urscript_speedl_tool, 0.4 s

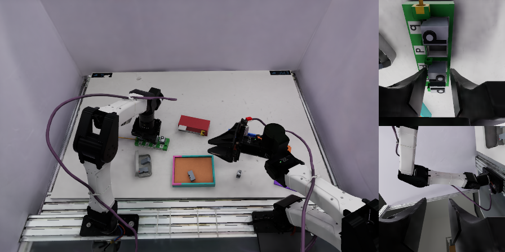R 59 637 360, -94 9 32, 0 96 -27, 36. L -168 844 516, -18 98 2, 19 1 98, 40. Camera 881, -2 83 56, 100 2 0

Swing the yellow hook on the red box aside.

speedl(in_tool([0.000, 0.000, 0.000, 0.00, 0.00, 0.00]), a=5) # right
rq_move(146) # right
speedl(in_tool([0.006, -0.004, -0.030, 0.00, 0.00, 0.00]), a=5) # left
rq_move(133) # left
